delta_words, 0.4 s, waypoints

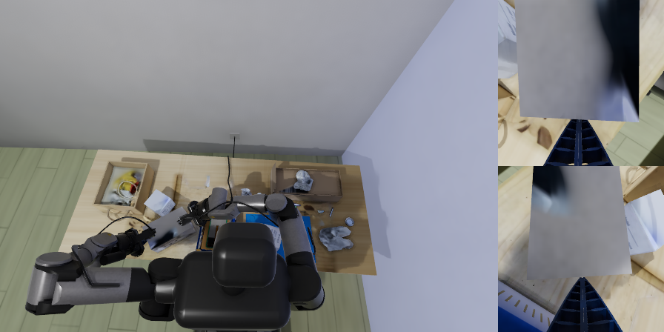R -272 1205 325, -58 81 2, -46 -35 81, 0. L -472 1206 209, 22 93 31, 49 17 -85, 0. Camera 1299, 1 89 45, 100 -2 0

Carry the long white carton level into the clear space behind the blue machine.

R down 1 near 2 tipaway 0 L right 0 tipaway 0
